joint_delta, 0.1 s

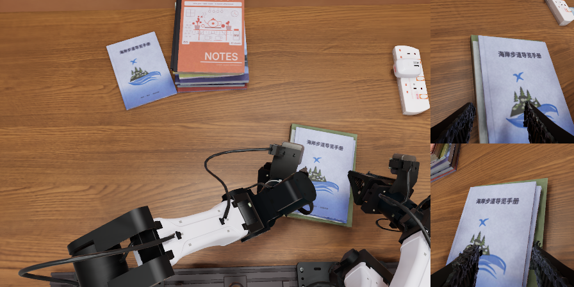R joints -46 53 24 -39 -47 -26, 211 -295 111, 72 29 -63, 0 -91 -41, 43. L joints -68 102 54 6 -22 -43, 235 -148 103, 60 -50 -63, -37 -86 34, 43. Camera 32 35 897, 32 -1 -95, -3 -100 0

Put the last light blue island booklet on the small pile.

R497489517488480493499 L510489518499492500501
